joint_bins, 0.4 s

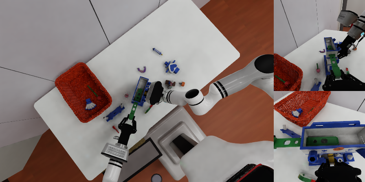R joints 66 99 26 86 41 -51 242, 393 3 69, 40 29 -87, 56 -83 -1, 16. L joints 8 -105 -99 -97 -85 71 -109, 345 148 144, 49 -72 -49, -83 -55 -3, 22. Camera 381 80 825, 8 -6 -100, -61 -79 0

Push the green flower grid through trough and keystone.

128 128 128 128 128 128 128 0 132 131 124 129 122 132 133 0
